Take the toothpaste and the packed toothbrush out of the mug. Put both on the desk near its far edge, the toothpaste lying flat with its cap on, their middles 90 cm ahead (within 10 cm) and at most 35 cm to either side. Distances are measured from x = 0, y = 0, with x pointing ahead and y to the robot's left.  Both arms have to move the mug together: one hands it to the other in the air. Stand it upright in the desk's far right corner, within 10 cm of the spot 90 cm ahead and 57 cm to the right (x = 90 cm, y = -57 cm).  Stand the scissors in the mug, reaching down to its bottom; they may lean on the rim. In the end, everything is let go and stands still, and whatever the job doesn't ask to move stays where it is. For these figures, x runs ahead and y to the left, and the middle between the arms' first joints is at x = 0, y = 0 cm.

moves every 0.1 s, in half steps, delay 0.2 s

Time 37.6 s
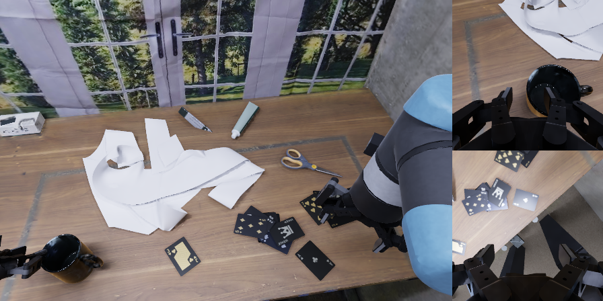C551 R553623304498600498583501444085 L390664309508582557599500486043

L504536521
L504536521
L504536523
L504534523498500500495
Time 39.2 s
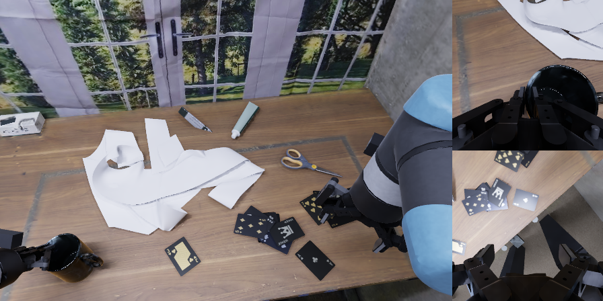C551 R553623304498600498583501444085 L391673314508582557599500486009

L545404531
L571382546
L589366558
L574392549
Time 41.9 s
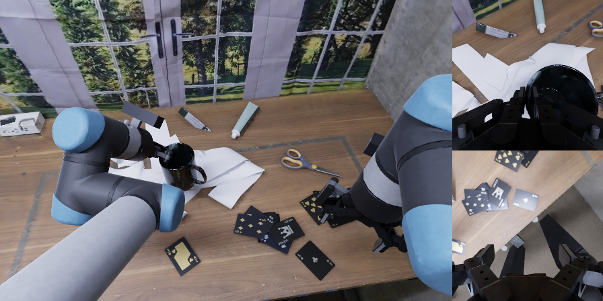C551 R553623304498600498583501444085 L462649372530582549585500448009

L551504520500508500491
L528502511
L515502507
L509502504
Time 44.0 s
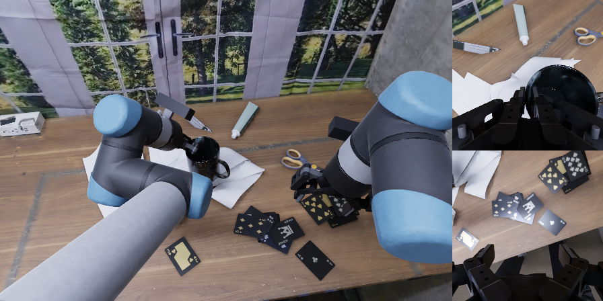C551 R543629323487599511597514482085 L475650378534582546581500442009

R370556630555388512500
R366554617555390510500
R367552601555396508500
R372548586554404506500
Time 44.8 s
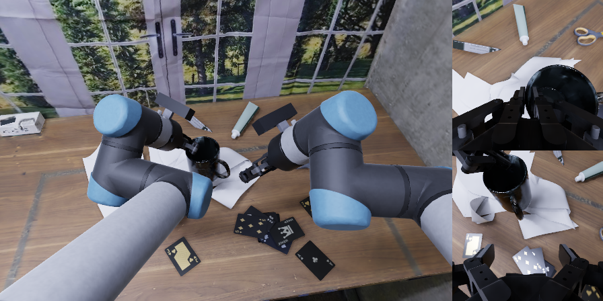C551 R514641352460587529573511567085 L475650378534582546581500442009

R459516515518472501500
R476510508510482500500
R487508504506490501500
R494506501
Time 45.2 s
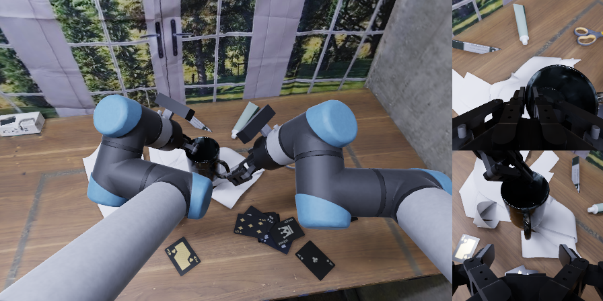C551 R506643355453583532558501582085 L475650378534582546581500442009

R496504501
R498504500
R498504500
hold
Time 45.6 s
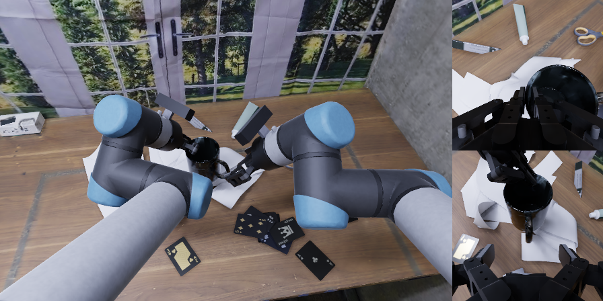C551 R505644356452582532555500583085 L475650378534582546581500442009

hold
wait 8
R495502505500500500476
R490506512500500500476
R485512515500500500461
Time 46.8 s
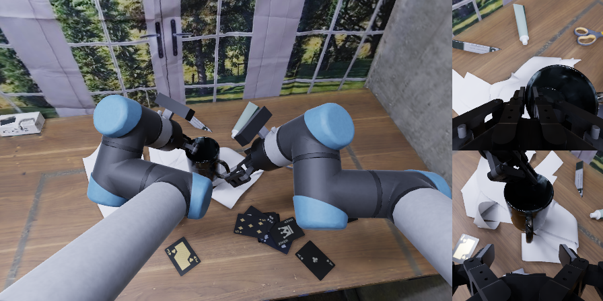C551 R505644356452582532555500583085 L475650378534582546581500442009

R482514521500502500462
R482518521500502500474
R482520519500502500484
R487516514
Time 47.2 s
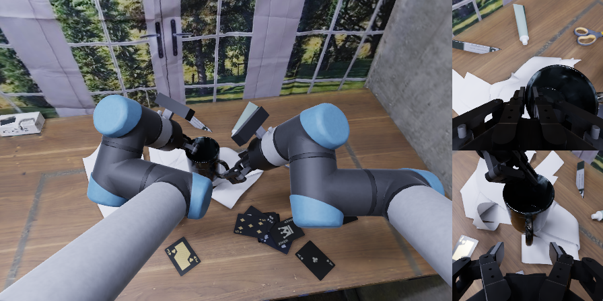C551 R503646357452582532555500584054 L475650378534582546581500442009

R488518512
R488518512
R490516510
R490516510
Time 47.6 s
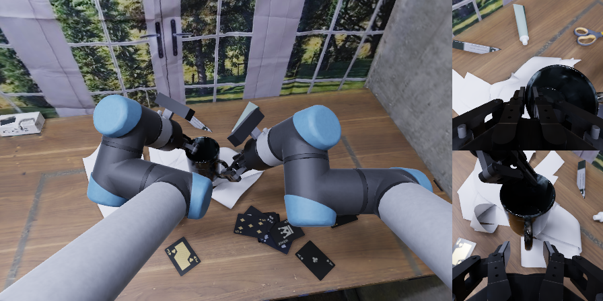C551 R501648359452582532555500583045 L475650378534582546581500442009

R490514510
R490514510
R492510509
R492510509
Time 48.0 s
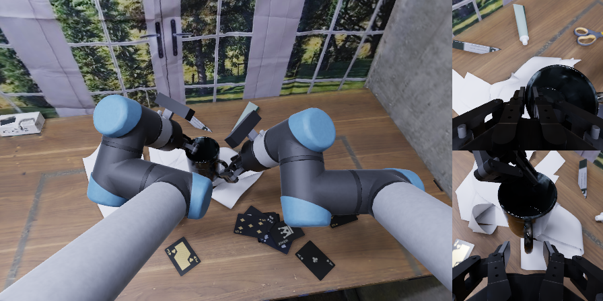C551 R500651359452582532555500583045 L475650378534582546581500442009

R492510509
R492508509
R494508509
R494508509
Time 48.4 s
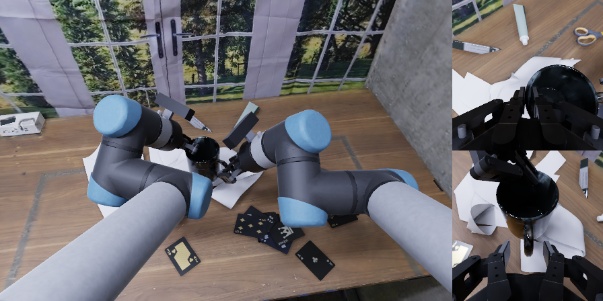C551 R499652360452582532555500583045 L475650378534582546581500442009

R497506507
R497504507500500498494
R497504506500500498494
R497504506500500498494
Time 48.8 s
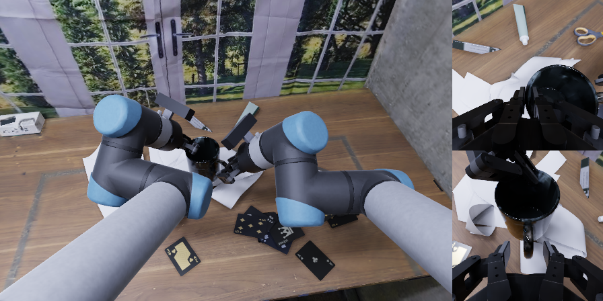C551 R498654361452582532555500583045 L475650378534582546581500442009

R497504506
R497504506
R495504505
R497502506
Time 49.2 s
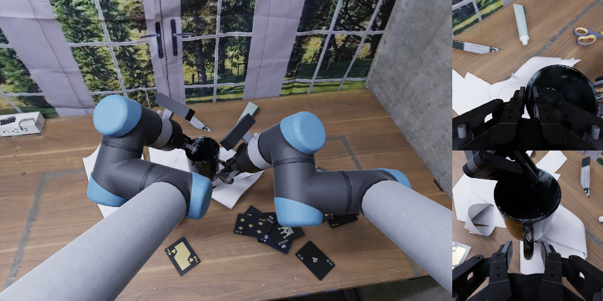C551 R497655361452582531555500583039 L475650378534582546581500442009

R497502506500500500486
R497502507500500500486
R497502507502500500486
R497502507
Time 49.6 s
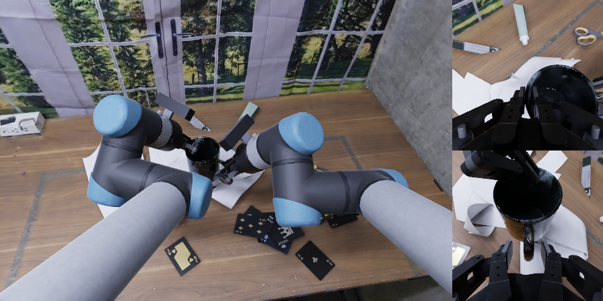C551 R497655361452582531555500584039 L475650378534582546581500442009

R497502506502502500474
R497500504500502500475
R498500502500502500475
hold
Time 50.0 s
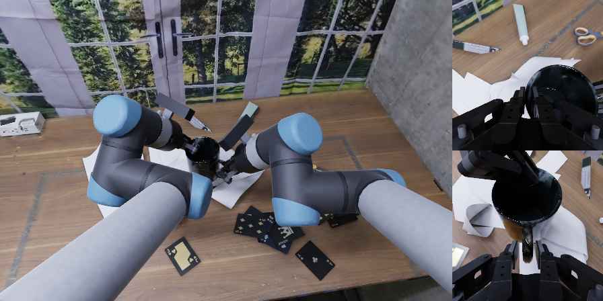C551 R497656362452582532555500584025 L475650378534582546581500442009

R500500502500500500487
R498500502500500500487
R498500502500500500487
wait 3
L500500498500500500523
L500500498500500500523
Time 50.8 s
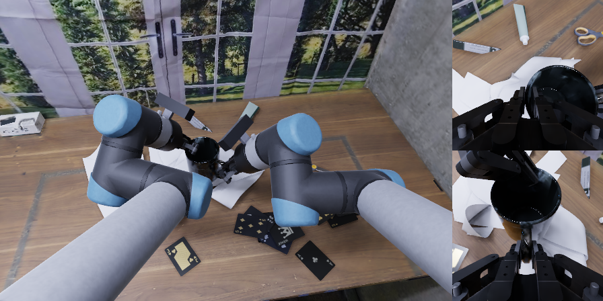C551 R496656362452582532555500583013 L475650378534582546581500442009

L500500498500500500523
L500500498500500500523
L491476484500500500520
L481452472500500500505
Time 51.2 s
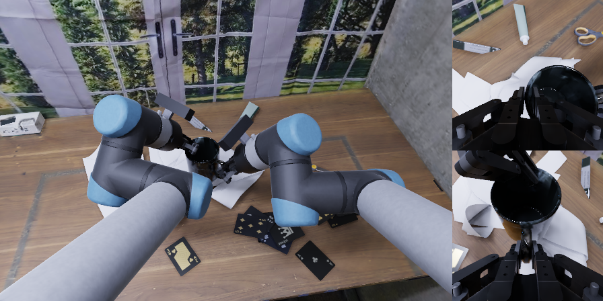C551 R496656362452582532555500583013 L475650378533582547581500442019

L466430453
L454414440
L440406428
L430400420
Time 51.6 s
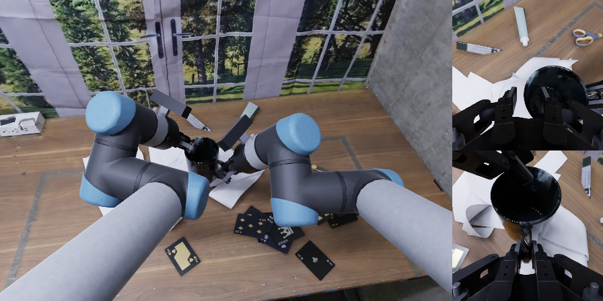C551 R496656362452582532555500583013 L474645375534582547581500442032

L423398412
L417396409
L416396407
L416396405
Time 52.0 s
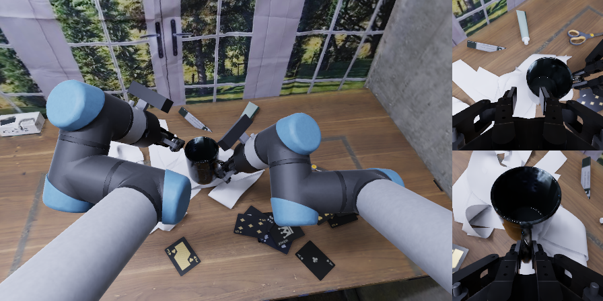C551 R496656362452582532555500583013 L466633366534582547581500442032

L436422427
L455450449
L473474470
L487492485
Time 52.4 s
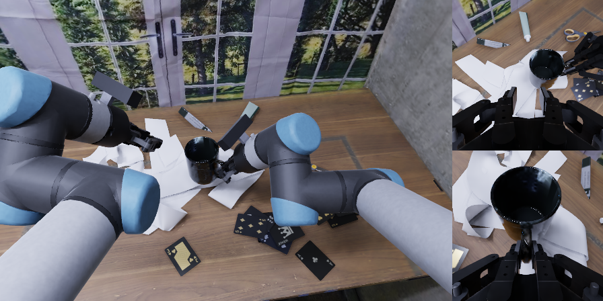C551 R496656362452582532555500583013 L457620356534582547581500442032

L493500493
L495504495
L496506497
L496506497
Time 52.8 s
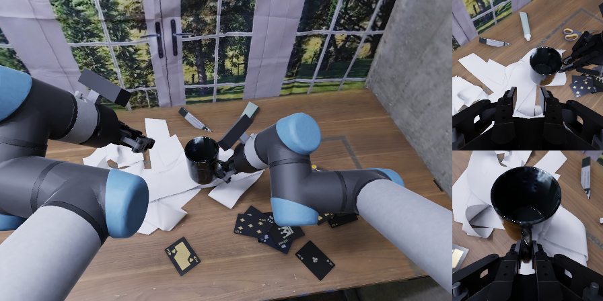C551 R496656362452582532555500583013 L455617353534581547581500442032

L498506500
L498506500
L498506500
L498506500
L498506500
L498506500
L498506500
L498504500
L500504500
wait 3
R513502519500504500490
R547502566500516500490
R598506637498534500490
R667514713498556498490
R651516689498550498490
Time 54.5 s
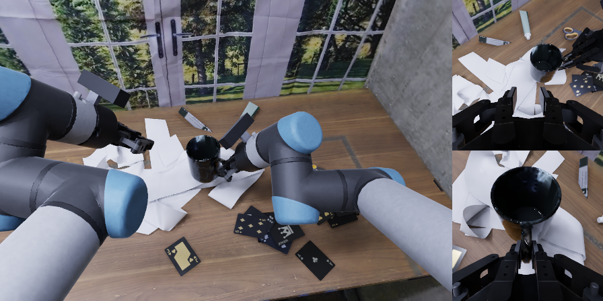C551 R498656365453582533557499582013 L454618353534582547581500442032

R712526734498566498490
R668522676498550500490
R734534713498566500490
R685530661500552500490
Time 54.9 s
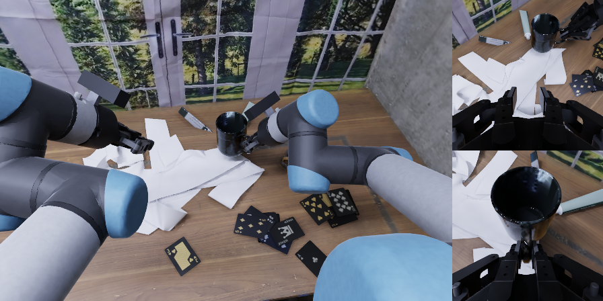C551 R517657388462582542573499568013 L454618353534582547581500442032

R757544693500568500490
R702538646500552500490
R770552667502566500490
R711542623502550500490
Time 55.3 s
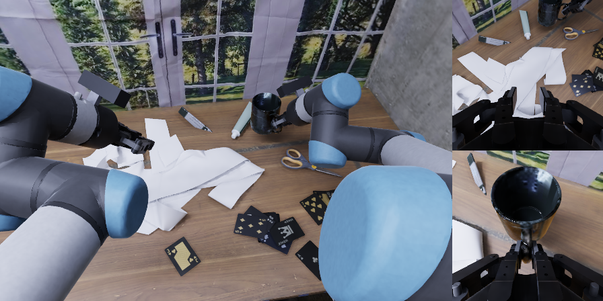C551 R542660410473583550587499548013 L454618353534582547581500442032

R764554633502562502490
R704544596502546502490
R736552598504554503490
R736554585504552503490
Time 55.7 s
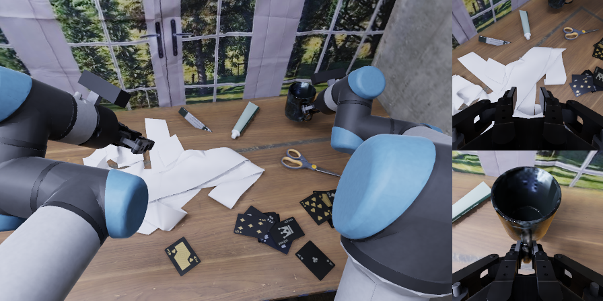C551 R570665427486582555596499527013 L454618353534582547581500442032

R707550568504546501490
R654540547502534500490
R596528528500522500490
R552520514500512500490
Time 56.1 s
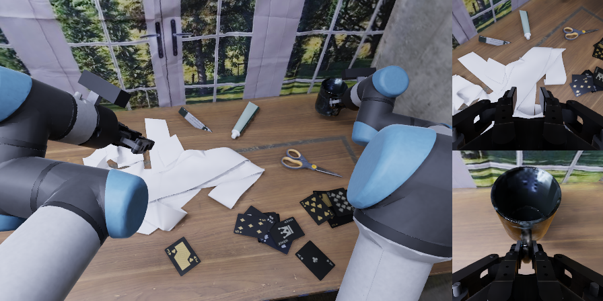C551 R596670438497581559600500506013 L454618353534582547581500442032

R525514507500506500490
R511510504
R506510503
R504508503
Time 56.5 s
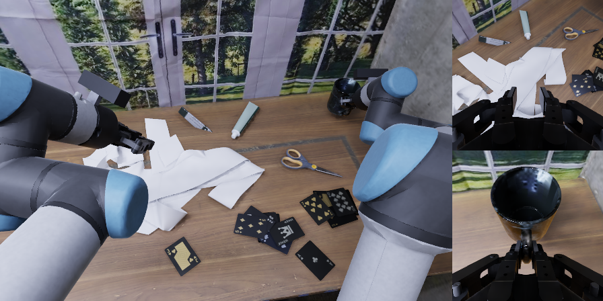C551 R605672440501581559600499500013 L454618353534582547581500442032

R504508503
R504508503
R504508501
R502508500
R502506500
R500504500
hold
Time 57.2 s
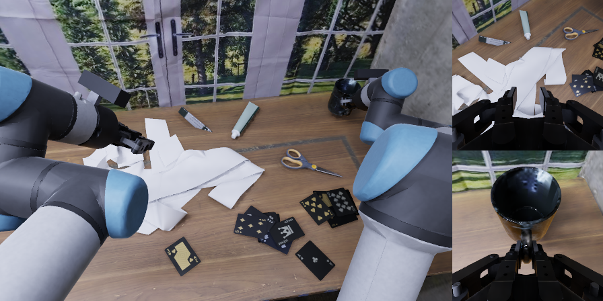C551 R605672440501581559600499499013 L454618353534582547581500442032

R500510500
R500518500
R500526500
R500530500
R500532500
R498530498
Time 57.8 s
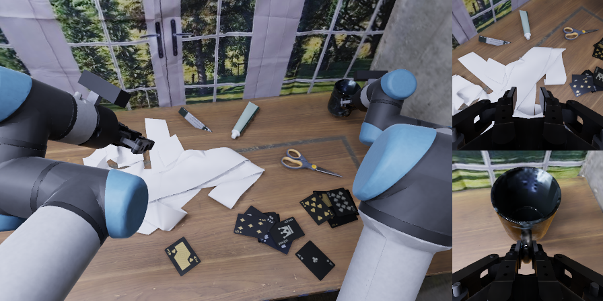C551 R605674440501581559600499499013 L454618353534582547581500442032

R498528498
R498524498
R498518498498500502540
R498514498498500502540
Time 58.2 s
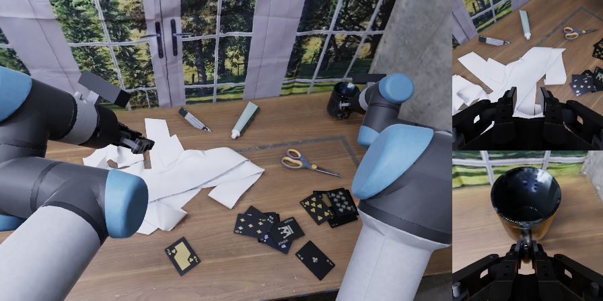C551 R605677441501581559600499499013 L454618353534582547581500442032

R498512498498500502540
R498508498500500502540
R498482479500500500536
R499456463500500500522
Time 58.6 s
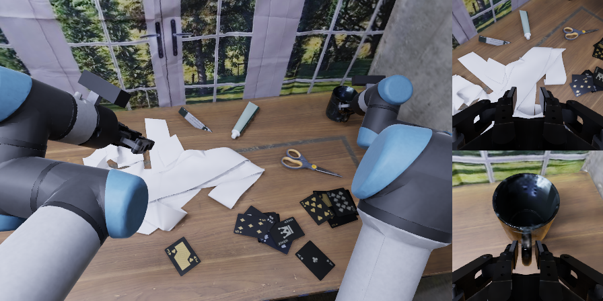C551 R605678440501581559600500499031 L454618353534582547581500442032

R498418436500500500509
R498386416500500500507
R497402428
R496426446
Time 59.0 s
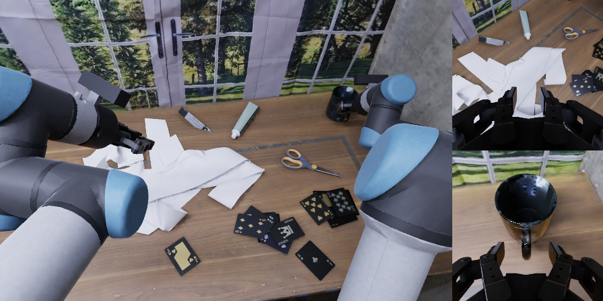C551 R606674437501581559600500499060 L454618353534582547581500442032

R496456467
R497476481
R498488489
R497492493
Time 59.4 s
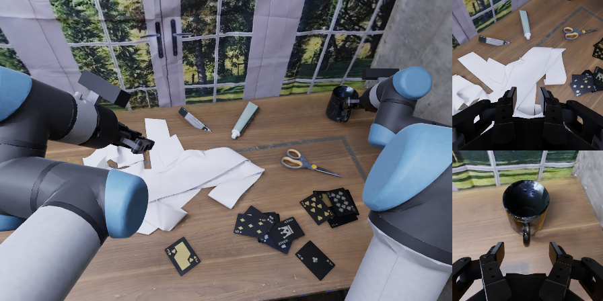C551 R605664430501581559600500499060 L454618353534582547581500442032

R497496495
R498498498
hold
hold
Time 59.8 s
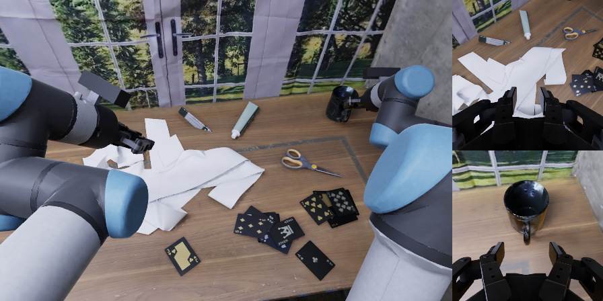C551 R605663429501581559600500499060 L454618353534582547581500442032

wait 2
R492508499496498499500
R475522491487490493500
R447544480472480485500
R413566463456464473500
R383584441440448464500
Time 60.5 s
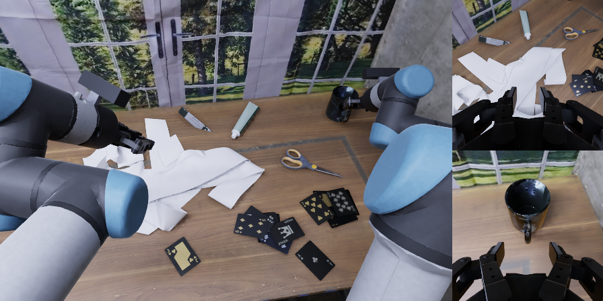C551 R604664429501582557600499500060 L454618353534582547581500442032

R359594418425432457500
R345594393413418453500
R341584372405408452500
R346568359403402451500
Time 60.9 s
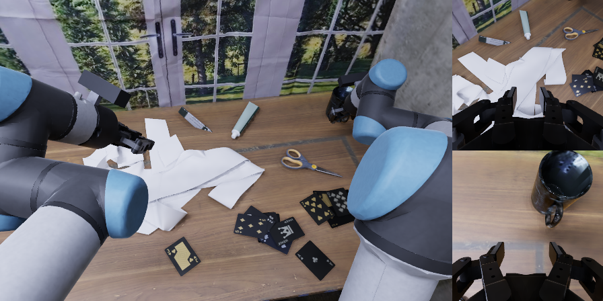C551 R592672422503592538597488520060 L454618353534582547581500442032

R360548356407400456500
R379528363414406461500
R402514384424418469500
R429506411443436477500
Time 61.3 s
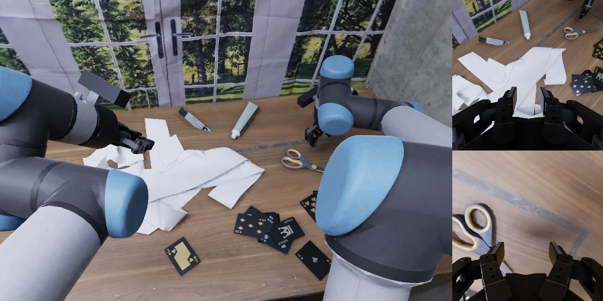C551 R574681407515599504578486560060 L454618353534582547581500442032

R454504442462458485500
R473504469477476492500
R487506485489488496500
R493506495494494499500
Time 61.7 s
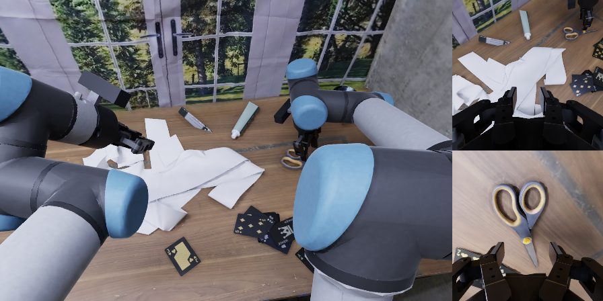C551 R564681395527595484557497582060 L454618353534582547581500442032

R496508497
R496508499
R498508502
R498508502
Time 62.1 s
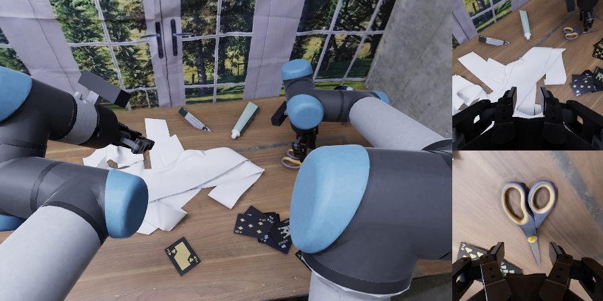C551 R563681393528594482554500584060 L454618353534582547581500442032

R498508502
R498508502
R498508502
R498508502
R498506500
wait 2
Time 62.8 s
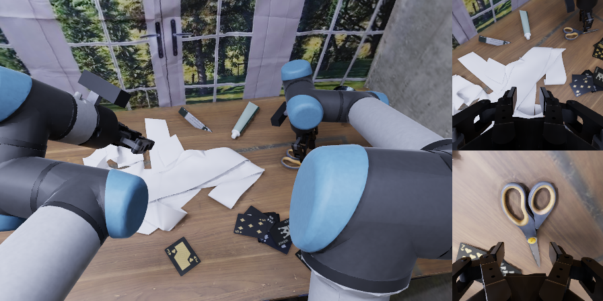C551 R563682393528594482554500584060 L454618353534582547581500442032

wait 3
R502508500500496498500
R504516501500492498500
R506520501500490498500
R508526501500490500500
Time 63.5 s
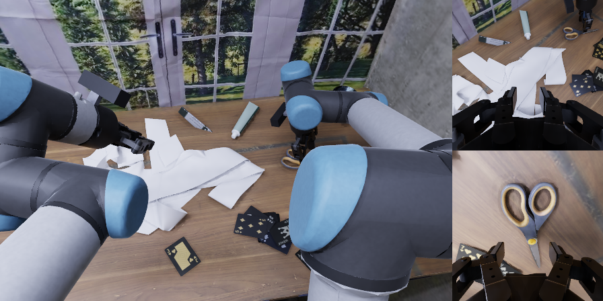C551 R563682394529594482553500585060 L454618353534582547581500442032

R508526500500490500500
R508526500500490500500
R508524500498490500500
R506524499498492500500
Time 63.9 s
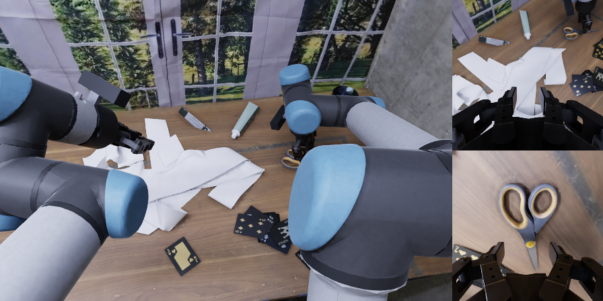C551 R564685394530594484550500587060 L454618353534582547581500442032

R506522499
R504520499
R504520499
R504518499
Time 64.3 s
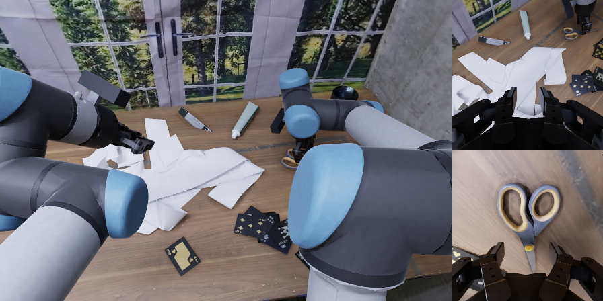C551 R564687394530594484546500589060 L454618353534582547581500442032

R504516499
R504514499
R504512499
R504512499
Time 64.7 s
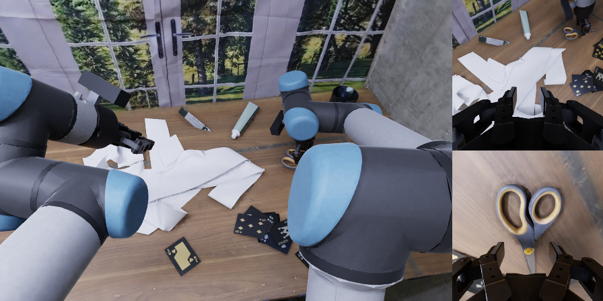C551 R564689394531594484546500589060 L454618353534582547581500442032

R504512499
R504512499
R504512499
R502510498
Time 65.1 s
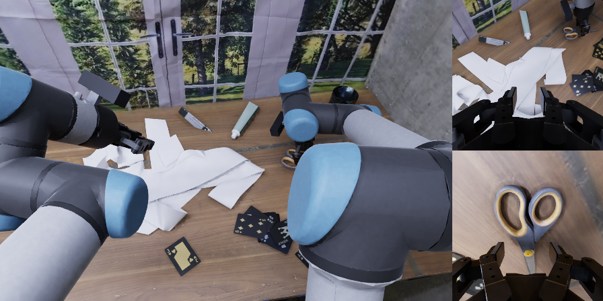C551 R564690394531594484546500589060 L454618353534582547581500442032

R502510498
R502510498
R502510498
R502512498
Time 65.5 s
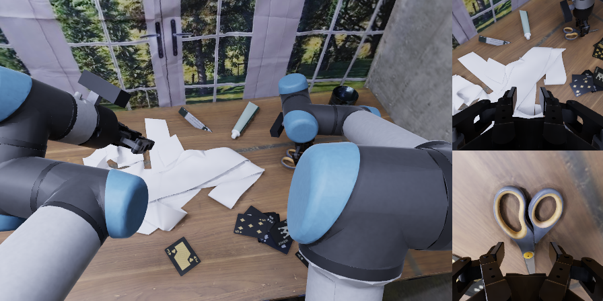C551 R564691394531594484546500589060 L454618353534582547581500442032

R502512498
R502510498
R502508498
R502506498
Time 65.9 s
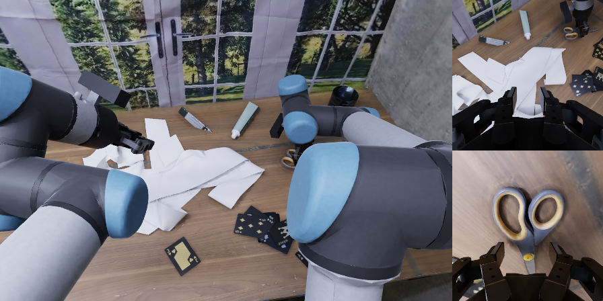C551 R564692394531594484546500589060 L454618353534582547581500442032

R502504498
R502502498
hold
hold
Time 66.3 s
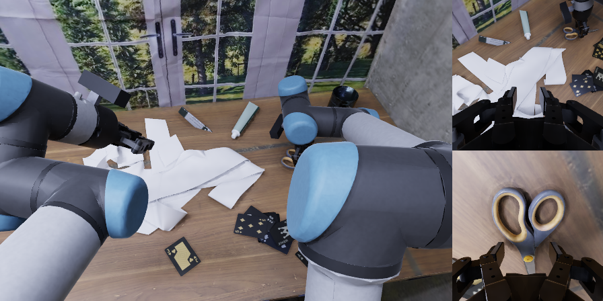C551 R565693394531594484546500589060 L454618353534582547581500442032

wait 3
R500500500500498500460
R500500500500498500460
R500500500500498500460
hold
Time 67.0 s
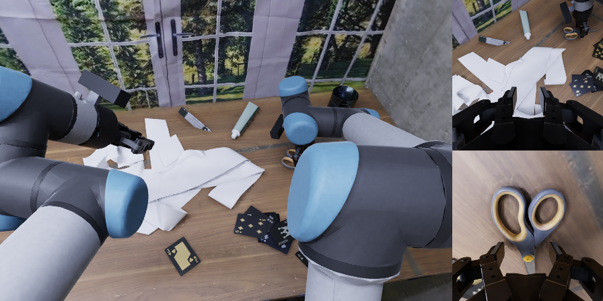C551 R565693394531594484546500589059 L454618353534582547581500442032

R500498500502500500460
R500498500502500500461
R500468500502500500461
R500438500502500500461
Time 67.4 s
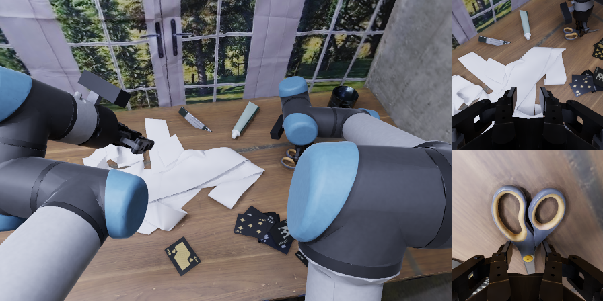C551 R565693394531594484545500589038 L454618353534582547581500442032

R503416507505506505490
R506400513511512508490
R511398527522522514490
R516400536531530520490
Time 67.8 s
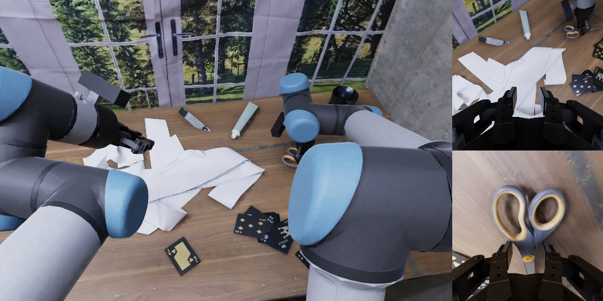C551 R565689393530594484546500589038 L454618353534582547581500442032

R520402543538538524490
R524406547542542526490
R526408548543544529490
R525410550543546529490
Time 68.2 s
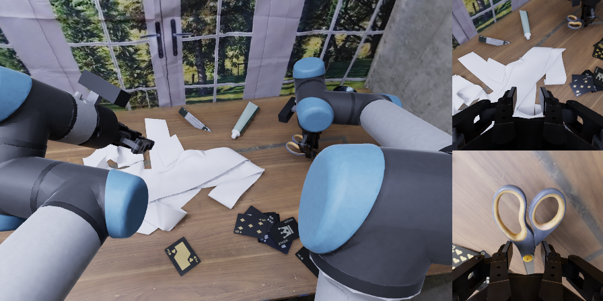C551 R567678397522597491556495583038 L454618353534582547581500442032

R525410550545546529490
R527410550545546529490
R527410550545546529490
R527410550545546529490
